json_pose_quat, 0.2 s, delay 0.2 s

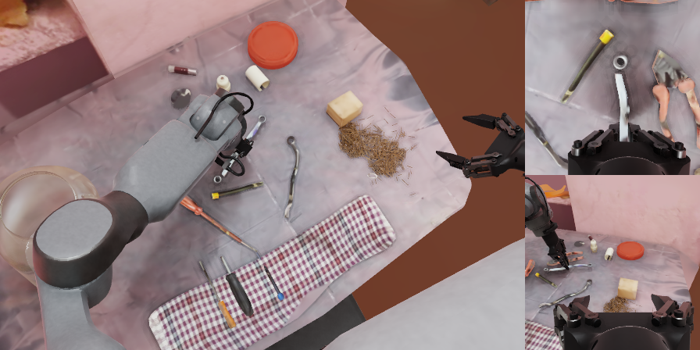R 301 -448 257, 75 33 -56, 40 -92 -1, 89. L 542 -122 19, 10 -19 -98, 90 43 1, 14. Camera 124 30 1110, 29 -15 -95, -45 -89 0
{"right": {"position": [0.301, -0.448, 0.257], "rotation": [0.098, -0.866, -0.179, -0.456], "gripper": 0.089}, "left": {"position": [0.542, -0.122, 0.019], "rotation": [0.095, 0.532, 0.840, -0.053], "gripper": 0.014}}

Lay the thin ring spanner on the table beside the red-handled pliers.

{"left": {"position": [0.542, -0.122, 0.011], "rotation": [0.088, 0.527, 0.843, -0.055], "gripper": 0.027}}
